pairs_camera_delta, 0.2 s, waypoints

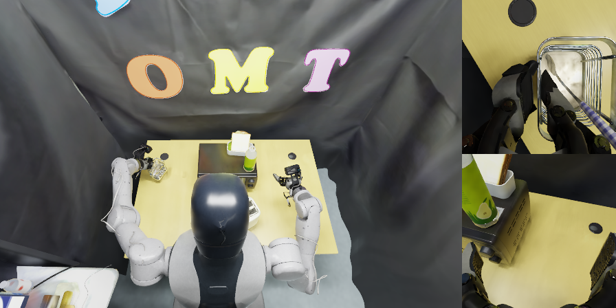R 280 86 1240, -29 -64 71, 95 -25 17, 121. L -491 57 1465, 28 -6 96, 88 41 -23, 3. Camera 1418, 3 -53 -84

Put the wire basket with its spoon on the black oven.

L: position x=+2 y=-2 z=-1 rotation rx=+0.3 ry=+0.2 rz=-0.2 grip=-3
